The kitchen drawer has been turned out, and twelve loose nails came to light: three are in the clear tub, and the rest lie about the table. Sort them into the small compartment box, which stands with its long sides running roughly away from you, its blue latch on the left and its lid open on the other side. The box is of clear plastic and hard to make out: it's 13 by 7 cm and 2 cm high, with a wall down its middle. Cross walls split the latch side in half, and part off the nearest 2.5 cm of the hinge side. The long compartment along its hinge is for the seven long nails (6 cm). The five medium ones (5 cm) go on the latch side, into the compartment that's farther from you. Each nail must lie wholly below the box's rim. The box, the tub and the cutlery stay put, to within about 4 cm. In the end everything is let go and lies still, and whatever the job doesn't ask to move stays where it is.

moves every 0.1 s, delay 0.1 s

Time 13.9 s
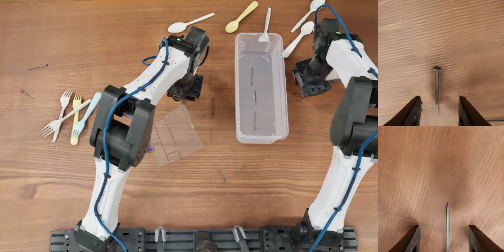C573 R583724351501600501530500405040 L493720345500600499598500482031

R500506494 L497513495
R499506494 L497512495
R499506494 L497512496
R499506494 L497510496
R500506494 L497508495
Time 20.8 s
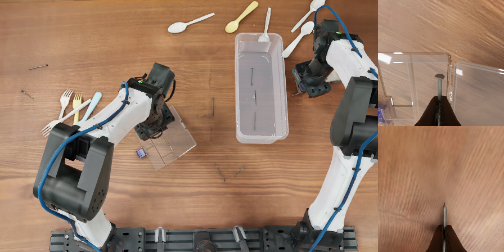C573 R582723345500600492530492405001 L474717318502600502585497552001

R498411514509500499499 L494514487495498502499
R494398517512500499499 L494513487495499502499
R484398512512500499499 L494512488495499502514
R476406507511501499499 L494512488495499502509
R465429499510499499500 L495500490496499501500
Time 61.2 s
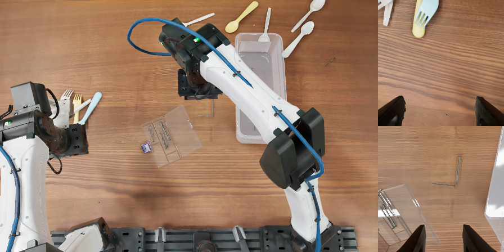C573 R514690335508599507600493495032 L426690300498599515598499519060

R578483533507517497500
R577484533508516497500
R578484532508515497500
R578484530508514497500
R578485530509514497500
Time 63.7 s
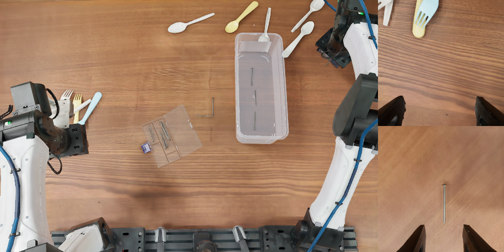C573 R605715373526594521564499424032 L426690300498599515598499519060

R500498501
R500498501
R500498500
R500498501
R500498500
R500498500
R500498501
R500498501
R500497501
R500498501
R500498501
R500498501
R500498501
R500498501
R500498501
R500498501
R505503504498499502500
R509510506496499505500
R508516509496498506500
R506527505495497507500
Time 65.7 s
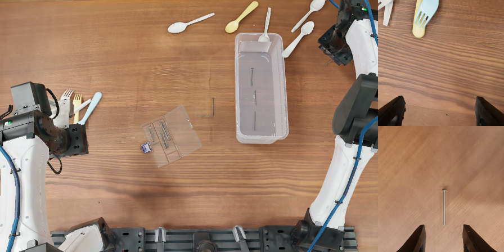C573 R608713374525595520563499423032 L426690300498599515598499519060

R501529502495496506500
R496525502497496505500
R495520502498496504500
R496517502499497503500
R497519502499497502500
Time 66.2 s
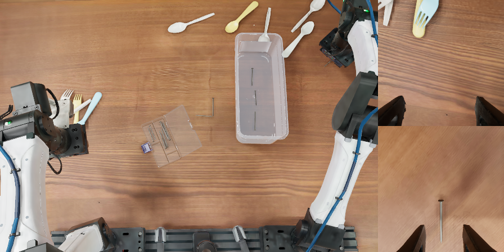C573 R609719375522596518564499423032 L426690300498599515598499519060

R496521500498497503500
R496523497497497503500
R495524495496497503500
R495523494496497503500
R495522494495497503500
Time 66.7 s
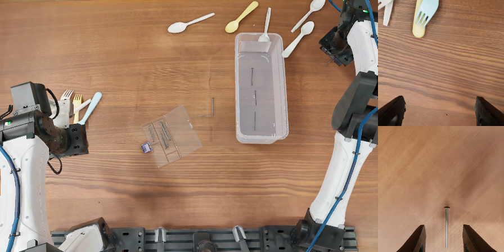C573 R609720376522595520564501423032 L426690300498599515598499519060

R495521494495497503500
R496520495496497503500
R496518495496497503500
R496515495497498502500
R497510496498499502500
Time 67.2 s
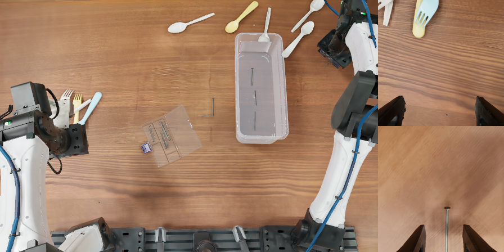C573 R608723375520596517566500424032 L426690300498599515598499519060

R499506498
R499503500
R499503500
R500503500500500501469
R500503500500500501469
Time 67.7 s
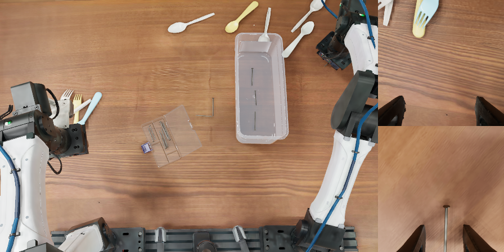C573 R608724375519597517566500425011 L426690300498599515598499519060

R500503499499500500490
R501504498
R501504499
R501504498
R501490499500499500500
R501477499
R498452499501496499500
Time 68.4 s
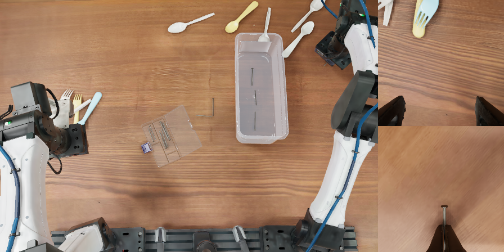C573 R607724374519597515566499425001 L426690300498599515598499519060

R496427503505493499500
R483409505508488498500
R471395504511485498500
R455395499512483499500
R436405494512480500500
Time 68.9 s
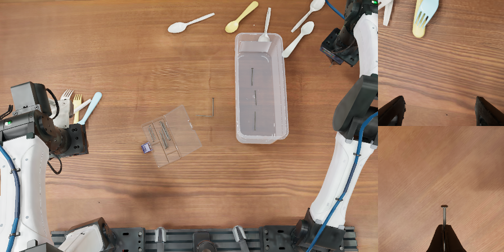C573 R603705367516598510574495433001 L426690300498599515598499519060

R422430485509479501500
R417454474505480501500
R417472468502481502500
R419478469503482502500
R420477469505483502500
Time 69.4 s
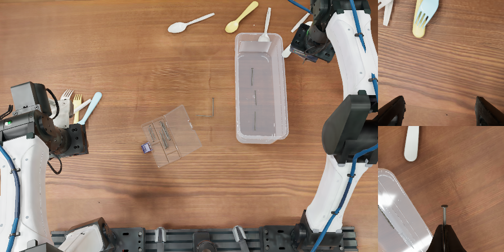C573 R571693358511598514590496457001 L426690300498599515598499519060

R420475469506484502500
R420475469506484503500
R421477469506485503500
R421479468506486503500
R421479468507486504500
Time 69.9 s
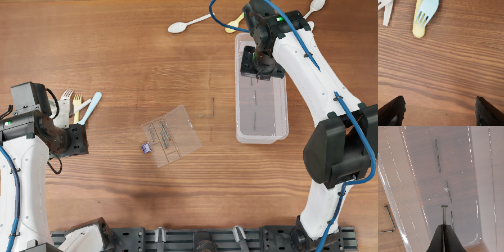C573 R538692345507599514598496483001 L426690300498599515598499519060

R422479468507487504500
R424478467507487504500
R424479468508487504500
R422479470508487505500
R422485473508487504500
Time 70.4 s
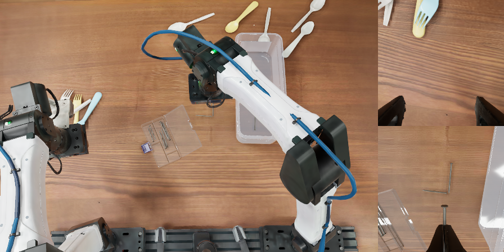C573 R506691330500598518600499508001 L426690300498599515598499519060

R423494473507487503500
R429509474506487502500
R433519475506487503500
R447529484506489503500
R461535489506490503500
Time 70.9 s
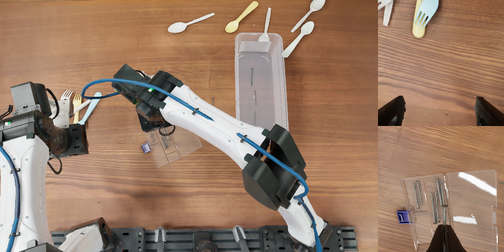C573 R477702318494598519595500530001 L426690300498599515598499519060

R479530495506493502500
R493527495504494499500
R498518497503496499500
R498511498503496500500
R498502498503497500500
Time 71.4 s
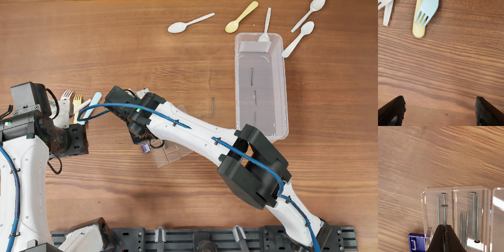C573 R472716318491597521594501535001 L426690300498599515598499519060

R497497498503498500500
R497494498503499500500
R496493498503499501500
R496493499503499501500
R496493498503499501500
R497493499503499501500
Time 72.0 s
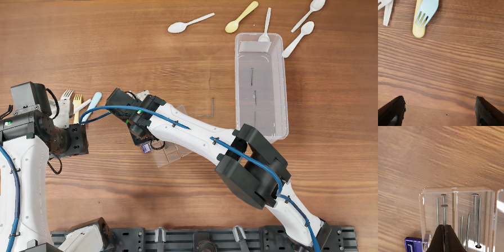C573 R472717318491597522593500536001 L426690300498599515598499519060

R497493499
R498492500
R499492501
R499492501
R498491501
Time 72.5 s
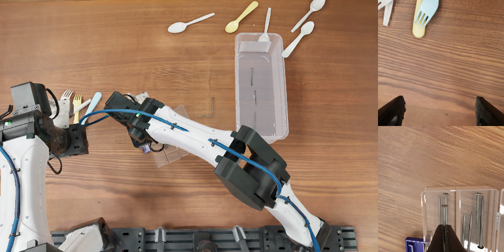C573 R472717317492597523593499537001 L426690300498599515598499519060

R498491501
R498492501
R499495501
hold
hold
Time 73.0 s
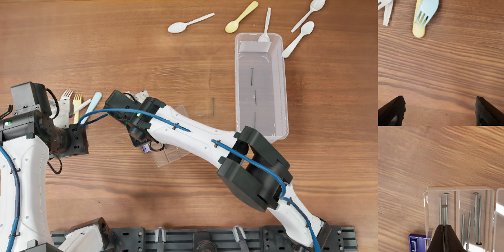C573 R472715317490597524593500537001 L426690300498599515598499519060

hold
R499506500
R499512500500499500500
R499515500
R502519498499498498500
R503519498498499497500
R504521497498499497500
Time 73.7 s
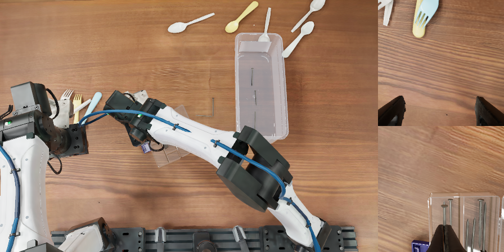C573 R470716318488596526593502538001 L426690300498599515598499519060

R504520497498499497500
R505520496498500496500
R504518496497500496500
R504517497498500496500
R504517497498500497500
R504517497498500497500
R504517497498500497514
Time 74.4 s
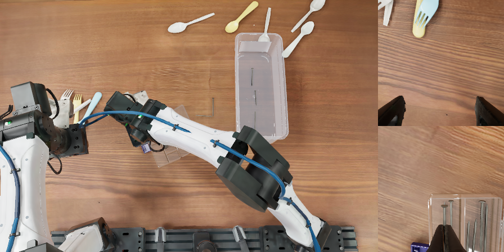C573 R471717318488596526592502538001 L426690300498599515598499519060

R504514497498500497509
R502497498499500498505
R500481500
R499458501500498500500
R494436506502496503500
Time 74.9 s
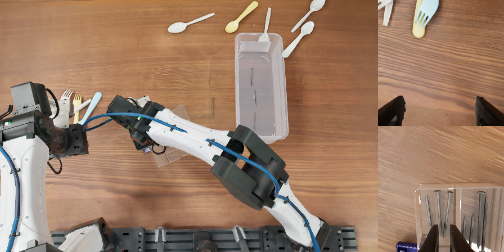C573 R475720315496598520592496539009 L426690300498599515598499519060

R498427512502488506500
R506425515502481507500
R520433518501473508523
R532444523501469508523
R549463523500463506511
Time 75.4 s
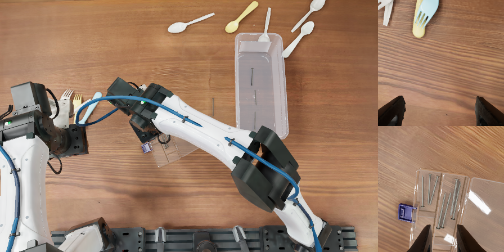C573 R480701320491598518581497558032 L426690300498599515598499519060

R559481520499457504500
R559497518498453505500
R556504517499451506500
R545514512500451508500
R535521509502452509500
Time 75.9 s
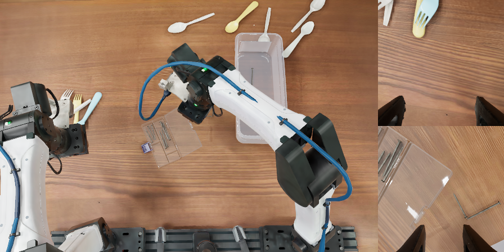C573 R507705329485599507546501589032 L426690300498599515598499519060

R519521504502460510500
R508519500502468509500
R498510497501479508500
R497504496499487506500
R497500497498494505500
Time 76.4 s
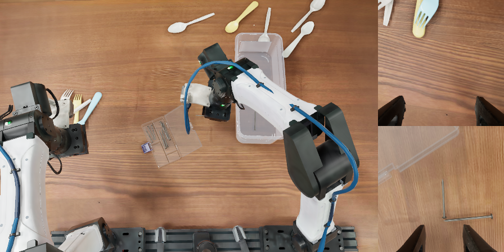C573 R513714331478597502511500599032 L426690300498599515598499519060

R497498499498497505500
R497498499498499504500
R497497499498499504500
R498497500499500504500
R499498501
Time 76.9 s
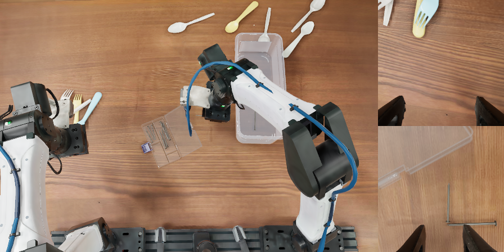C573 R512714330475597501508501600032 L426690300498599515598499519060

hold
hold
hold
hold
hold
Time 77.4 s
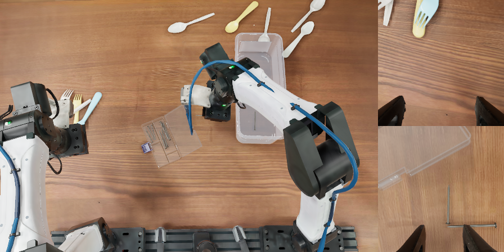C573 R512714330473596500508502600032 L426690300498599515598499519060

hold
R496505502
R492512503500502499500
R492517502
R495521501498504498500
R496519500499503499500
R497517498
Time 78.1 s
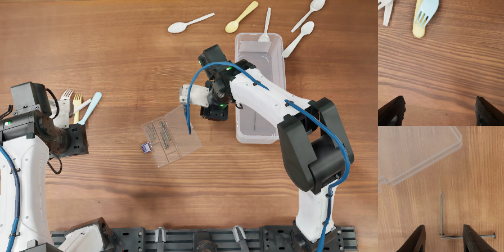C573 R510718333472596502510501599032 L426690300498599515598499519060

R498516495498502498500
R498515495498501498500
R498513496
R498512496
R498511496
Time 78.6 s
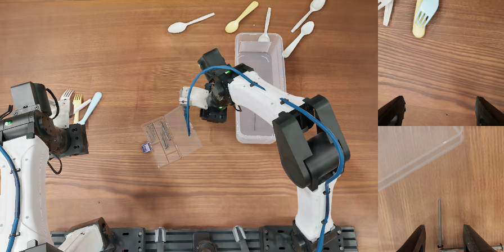C573 R510722333472596502511501599032 L426690300498599515598499519060

R498510496
R498508496
R498507496
R498506496
R498506496
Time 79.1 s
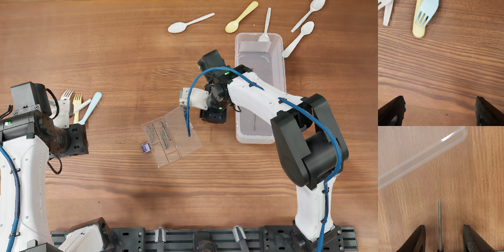C573 R510724333472596502511501599032 L426690300498599515598499519060

R498505496
R499503498
R499502499
R499502499
R499502499500500499468
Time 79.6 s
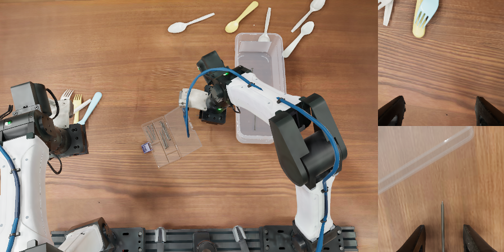C573 R510724332472596501512502599032 L426690300498599515598499519060

R499503499500500499468
R501503500500500498490
R502503500
R502503500
R501503500
R501490499
R501478500
R499455501500508499500
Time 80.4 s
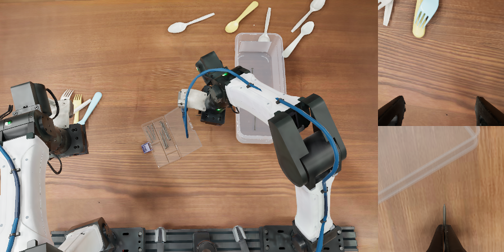C573 R510724330474597499511504599001 L426690300498599515598499519060

R494432506503516500500
R484418511507524501500
R476411514510529503500
R469427508509531503500
R466444502507531503500
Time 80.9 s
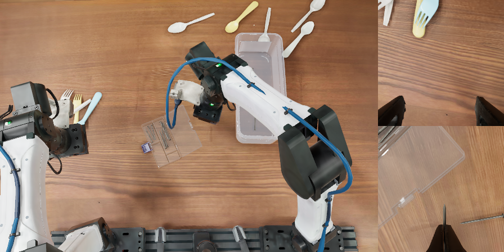C573 R504704328480598503537505593001 L426690300498599515598499519060

R460467495506533502500
R455481492506535502500
R448497489505540502500
R442509489505544503500
R446516491505545503500
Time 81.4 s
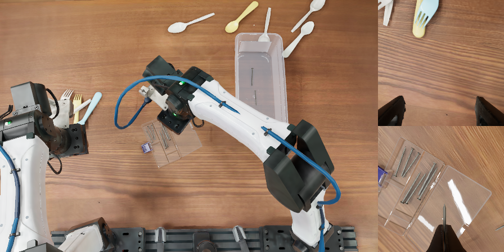C573 R485704319486598512567501575001 L426690300498599515598499519060

R452517493506544504500
R467512502507536505500
R480509508507528506500
R490503513506519505500
R496500513505513504500
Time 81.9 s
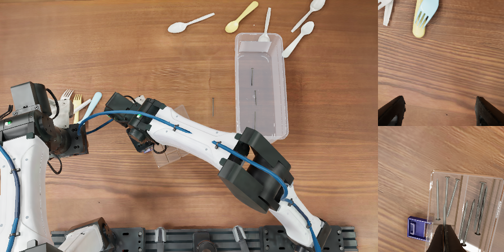C573 R472716314491598520590499544001 L426690300498599515598499519060

R499498509504507502500
R500495507503504502500
R502495505502502501500
R502495505
R501494505
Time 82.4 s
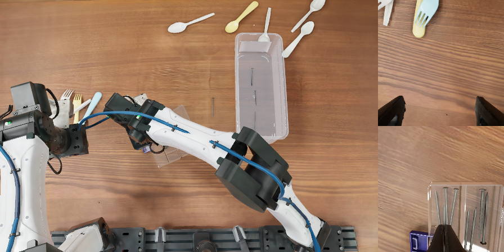C573 R472717315490597522592500540001 L426690300498599515598499519060

R501494505
R501494505
R501494504
R501494504
R501495503
R500495503
